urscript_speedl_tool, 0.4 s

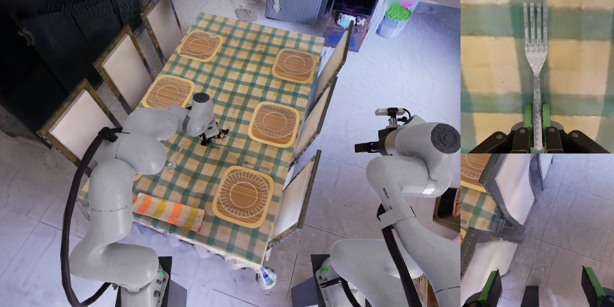R 470 825 504, 0 88 48, 100 -2 4, 88. L -121 1212 777, 3 100 -1, -31 0 -95, 11. Camera 1225, -1 86 51, 100 1 0

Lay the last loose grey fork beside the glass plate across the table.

speedl(in_tool([0.000, 0.000, 0.000, 0.00, 0.00, 0.00]), a=5) # right
rq_move(0) # right
speedl(in_tool([-0.064, 0.056, -0.099, 0.00, -0.01, 0.01]), a=5) # left
rq_move(254) # left
